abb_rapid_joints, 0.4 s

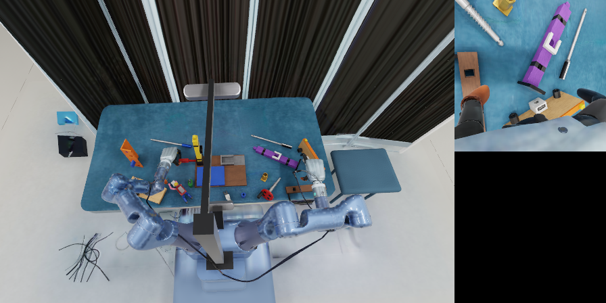R joints 4 -65 3 -93 -85 87 -6, 322 -418 174, 46 28 -84, 88 1 48, 102, tips -1 74 136, -7 164 134, -13 79 74, -29 85 66, -47 88 59. L joints -46 -88 -8 -80 37 51 22, 461 220 37, -2 -50 -87, 100 -2 -1, 15, tips -3 104 109, 14 121 132, 23 76 91, 36 82 76, 55 87 71. Camera -157 -29 1265, 47 -2 -88, -5 -100 -1
T_ROB_R: MoveAbsJ [3.8,-65.2,2.9,-92.9,-85.0,87.1,-6.0], vmax, fine, tool0;
T_ROB_R: g_MoveTo 102.0;
T_ROB_R: Set_thumb [-0.5,73.7,136.0];
T_ROB_R: Set_index [-7.2,164.4,134.0];
T_ROB_R: Set_middle [-12.8,78.6,73.8];
T_ROB_R: Set_ring [-28.9,84.6,65.8];
T_ROB_R: Set_little [-46.6,87.6,58.8];
T_ROB_L: MoveAbsJ [-45.9,-87.9,-8.1,-80.3,36.8,50.6,22.0], vmax, fine, tool0;
T_ROB_L: g_MoveTo 14.8;
T_ROB_L: Set_thumb [-3.0,103.8,108.6];
T_ROB_L: Set_index [14.3,121.0,132.2];
T_ROB_L: Set_middle [22.8,75.7,91.4];
T_ROB_L: Set_ring [36.4,81.6,75.5];
T_ROB_L: Set_little [54.8,87.4,71.4];

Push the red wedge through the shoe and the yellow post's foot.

T_ROB_L: MoveAbsJ [-46.8,-88.7,-8.2,-81.2,35.1,52.0,23.7], vmax, fine, tool0;
T_ROB_L: g_MoveTo 0.0;
T_ROB_L: Set_thumb [-3.0,103.8,108.7];
T_ROB_L: Set_index [14.3,120.9,132.2];
